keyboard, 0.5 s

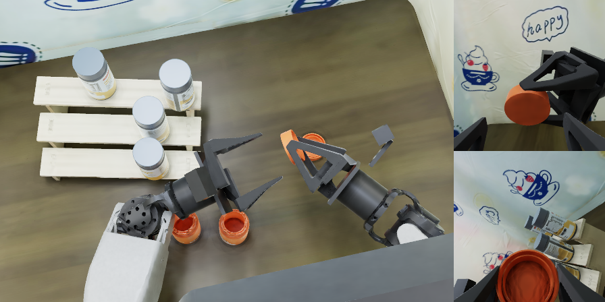R 108 814 252, -78 -3 63, 25 90 35, 50. L 58 818 235, 89 -26 37, 42 15 -90, 69. Camera 1065, 0 96 29, 100 0 0

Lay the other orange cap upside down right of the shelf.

R> d76 f80 w49 k7 e16 l25 x14 L> a107 f28 w1 k20 q21 j18
